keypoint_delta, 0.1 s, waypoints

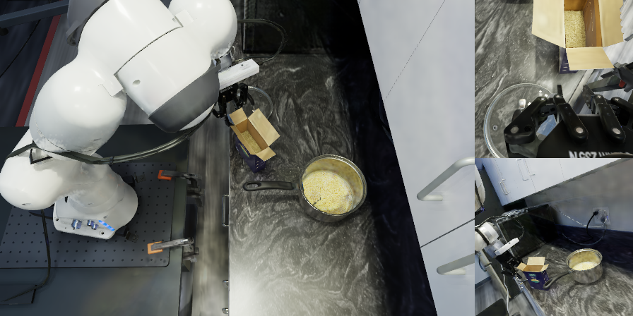R -11 862 595, 26 87 -43, -85 0 -52, 38. Camera 938, 0 88 47, 100 0 0

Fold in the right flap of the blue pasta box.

R510459476457520524501520549
